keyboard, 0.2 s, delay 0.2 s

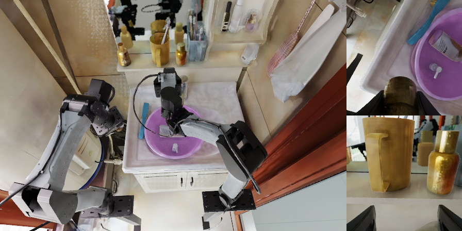R -34 562 572, -4 -6 100, 100 -3 4, 59. L -230 641 374, 12 96 27, 82 -25 52, 30. Camera 870, -2 83 55, 100 2 0

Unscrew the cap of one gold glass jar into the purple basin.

R> d21 w6 x1 L> d12 f15 w2 k1 e6 j1 x30
